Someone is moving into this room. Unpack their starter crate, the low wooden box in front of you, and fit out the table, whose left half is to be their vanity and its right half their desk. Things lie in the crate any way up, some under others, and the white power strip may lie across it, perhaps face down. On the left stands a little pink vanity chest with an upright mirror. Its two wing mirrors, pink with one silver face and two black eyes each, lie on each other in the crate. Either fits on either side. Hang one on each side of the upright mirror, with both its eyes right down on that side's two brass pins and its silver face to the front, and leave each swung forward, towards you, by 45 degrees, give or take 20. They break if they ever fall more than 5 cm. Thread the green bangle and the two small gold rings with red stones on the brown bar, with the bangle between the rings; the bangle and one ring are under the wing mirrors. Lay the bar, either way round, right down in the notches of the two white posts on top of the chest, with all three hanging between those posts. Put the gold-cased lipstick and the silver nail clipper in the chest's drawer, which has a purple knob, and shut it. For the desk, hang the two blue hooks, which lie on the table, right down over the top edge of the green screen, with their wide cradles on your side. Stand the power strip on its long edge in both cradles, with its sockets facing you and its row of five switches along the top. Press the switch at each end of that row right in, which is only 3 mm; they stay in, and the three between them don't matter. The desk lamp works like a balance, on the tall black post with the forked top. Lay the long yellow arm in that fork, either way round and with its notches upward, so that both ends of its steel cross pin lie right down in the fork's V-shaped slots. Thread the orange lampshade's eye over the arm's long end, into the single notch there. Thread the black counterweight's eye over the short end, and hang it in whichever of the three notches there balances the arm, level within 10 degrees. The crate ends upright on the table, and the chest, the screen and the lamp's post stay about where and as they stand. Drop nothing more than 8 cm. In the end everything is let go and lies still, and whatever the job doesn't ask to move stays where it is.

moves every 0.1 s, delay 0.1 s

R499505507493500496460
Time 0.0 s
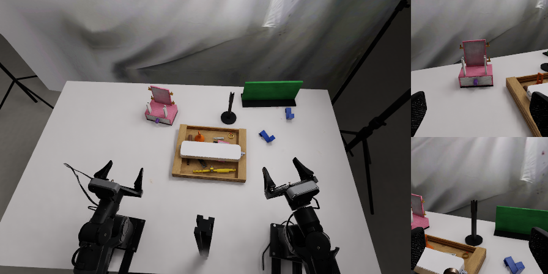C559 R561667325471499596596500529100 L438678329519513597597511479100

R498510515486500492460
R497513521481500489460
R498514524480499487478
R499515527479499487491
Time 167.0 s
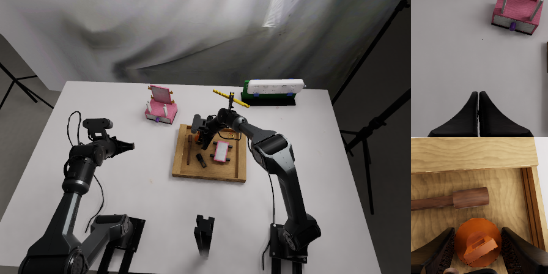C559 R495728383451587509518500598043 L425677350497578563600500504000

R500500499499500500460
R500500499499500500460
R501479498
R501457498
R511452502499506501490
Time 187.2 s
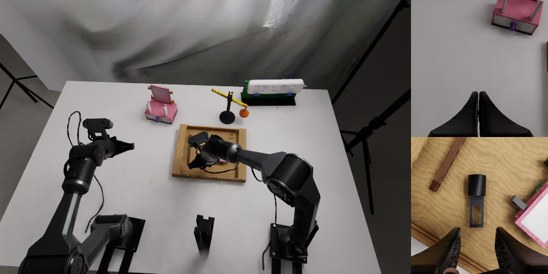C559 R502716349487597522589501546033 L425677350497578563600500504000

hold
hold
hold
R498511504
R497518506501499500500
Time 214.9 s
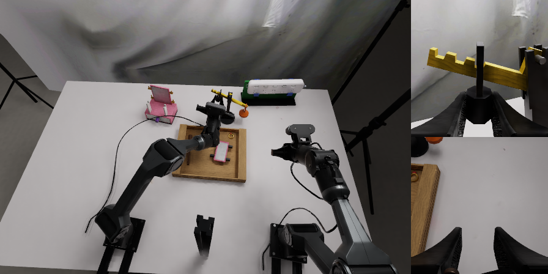C559 R576680346499581559600501500030 L518697419520496598597517481022

L501504500
L501504500
L501504500
L501503500
hold
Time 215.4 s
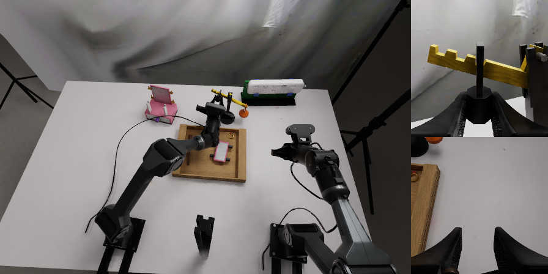C559 R576680346499581559600501500030 L518698419520496598597517481022

hold
hold
hold
L500502500501501500490
L499504500
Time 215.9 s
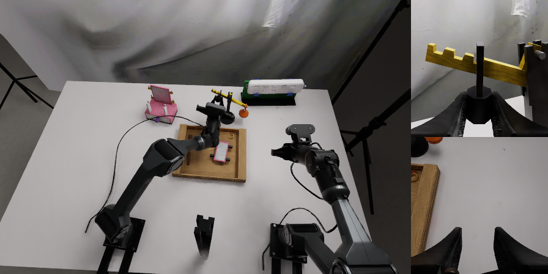C559 R576680346499581559600501500030 L518698419521496598596518480022

L498505501
L497506501
L496507501
L496507501
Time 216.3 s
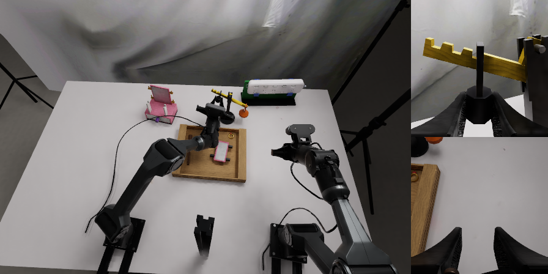C559 R576680346499581559600501500030 L518700420522495597596518479022

L498507500500501497490
L501509499499501495490
L503509499498501493490
L505510498498501493490
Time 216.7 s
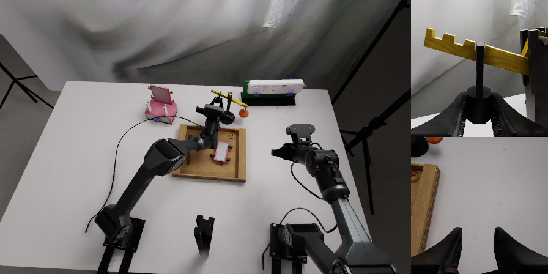C559 R576680346499581559600501500030 L518701420522495597597515479022

L504508499499500494490
L504508499498500494490
L505509498498501494490
L504508498498501495490
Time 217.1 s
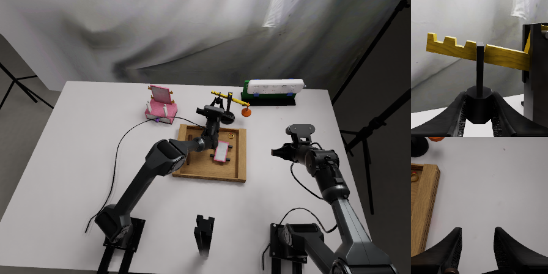C559 R576680346499581559600501500030 L519703420522494597597508478022

L505510498498500494490
L506510498498500494490
L505509497498500495490
L504507497498500497490
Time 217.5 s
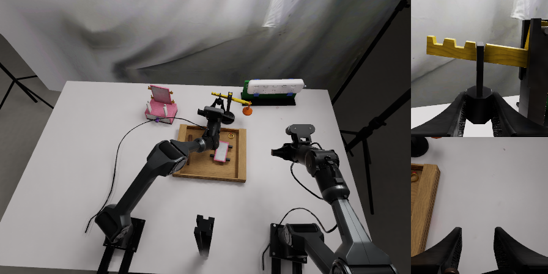C559 R576680346499581559600501500030 L520704420522493597598503478022

L502506497
L502505498
L502505498
L502505498
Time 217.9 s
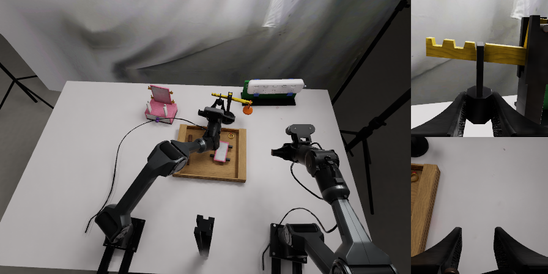C559 R576680346499581559600501500030 L520705420522493597598501478022

L501504498
L501503498
L501502499
hold
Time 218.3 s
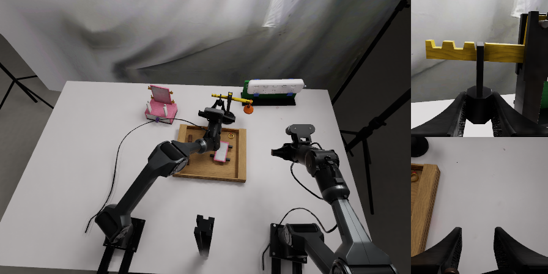C559 R576680346499581559600501500030 L520705420522494597598500478022

hold
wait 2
L500501500499500500518
L500501500499500500518
L500501500499500500514
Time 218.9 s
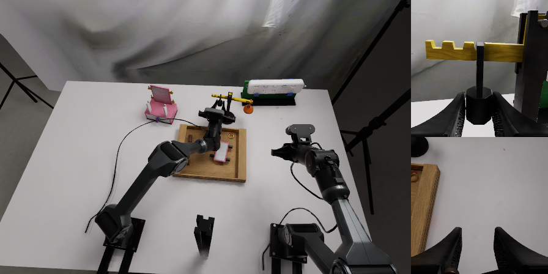C559 R576680346499581559600501500030 L521706420522494597598500478031

hold
hold
hold
hold
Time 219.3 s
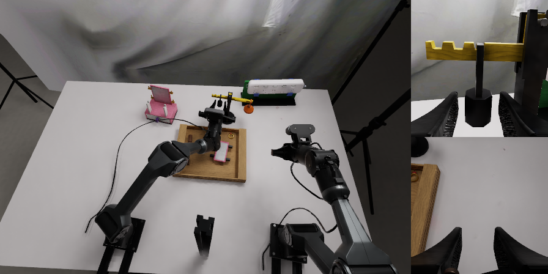C559 R576680346499581559600501500030 L521706419522495597598500478038

hold
hold
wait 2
L499499496
L498500492
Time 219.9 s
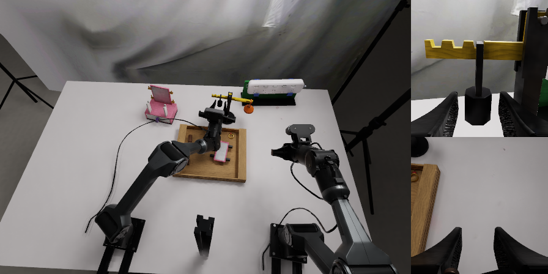C559 R576680346499581559600501500030 L521706419522495597598500478038

R492504503497494498540 L495501478
R484509507494488496540 L493500466
R482510508494486496540 L494498466
R476515508491483495528 L496496475502501499500
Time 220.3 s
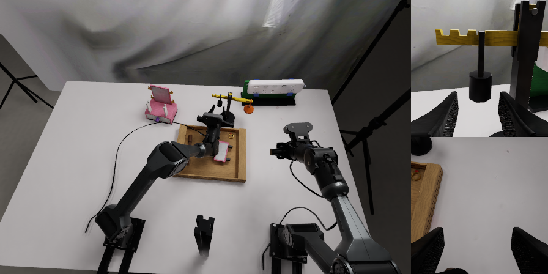C559 R574681347497582557600499506071 L519708412522497598598501478038

R471517509490480494515 L497496484500501499500
R467519510489478493500 L497495488
R466521509489477492500 L498495489499501500500
R467521508489478492500 L488494483494502500500
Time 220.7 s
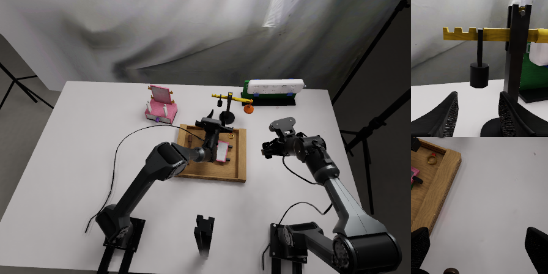C559 R566685352492587548596494527092 L517708407523499597597500477038

R468521507489478493500 L476492477490502500500
R477516504491484495500 L477494481490502500500
R479515503492485495500 L474493484490502500500
R479515502493486495500 L468492486489502500500
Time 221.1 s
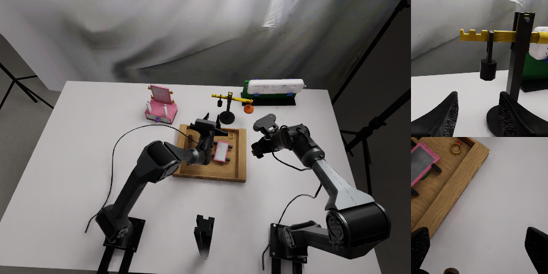C559 R558690355489592538587490548092 L511705400525509597597498475038

R477516503492484495500 L462490485488502500500
R477517503492484495500 L460489486488501500500
R477517502492484495500 L460489486489501501500
R476517501492484495500 L460490485489501501500
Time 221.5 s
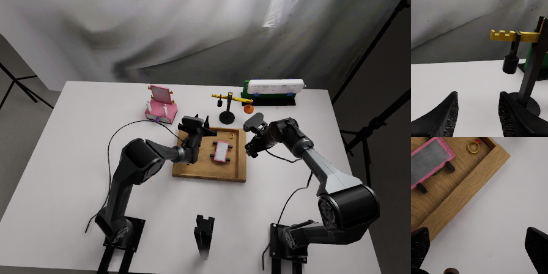C559 R552694358489595530578489562092 L499701396525522594597495475038

R482514499494489496500 L473494489492501501500
R482514499494489496500 L473494489492501500500
R481515500493487495500 L468493488491501501500
R479517501493485495500 L463492484490501501500
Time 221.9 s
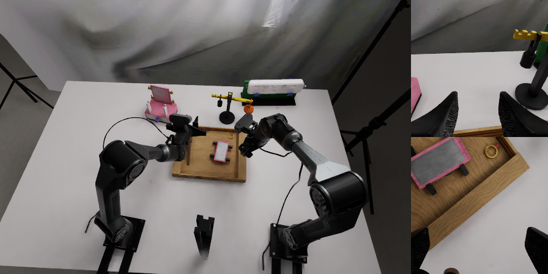C559 R546698360489596524569490572092 L488698392525531592597492476038

R484514499494488496500 L471495489493501501500
R485514498494488496500 L472496487493501501500
R483515498493487495500 L469494485492501501500
R480518499493485494500 L464492482491500501500
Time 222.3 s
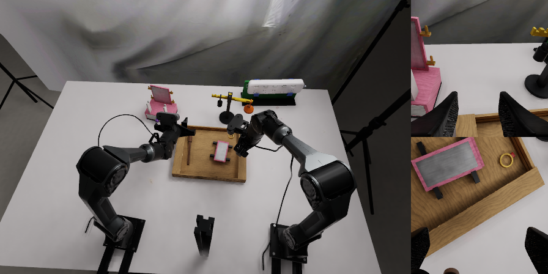C559 R541701361490598518558491581092 L478695388525539588597490477038

R485515497494489496500 L472495487493500501500
R486515497494488495500 L473496485493500501500
R486516498494487495500 L469496482492499502500
R483518498493484494500 L464494478490499502500
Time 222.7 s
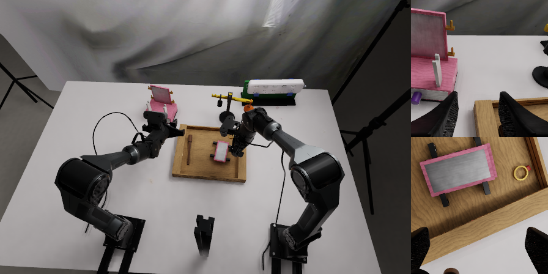C559 R536705363492599512547493588092 L467692384524547585597489478038

R488515497494488495500 L473496484493499502500
R490516496494488495500 L474496483493499502500
R491517496494487494500 L471495480492498502500
R490520496493484493500 L465493475490497503500
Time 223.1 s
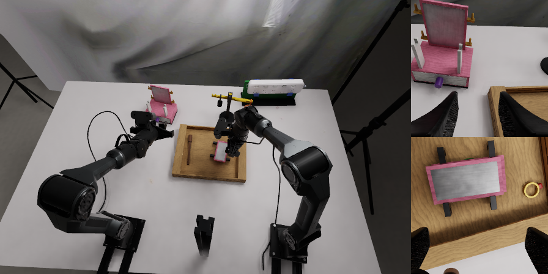C559 R532709364494600507535495593092 L458689378522554581597488481038

R493516496494488494500 L474496481493498502500
R496511495496492496500 L475497480492497503500
R499506494497496498500 L472496477492496504500
R499504494497498498500 L467493472490495504500
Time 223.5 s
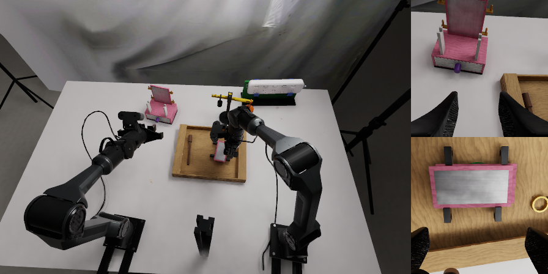C559 R530713364498600503525497597092 L448686372519561577598488486038

R499504494498498498500 L475496480493496503500
R499504495498499498500 L476495479493496504500
R500503495 L475491477493495504500
R501503496 L472488474492494505500
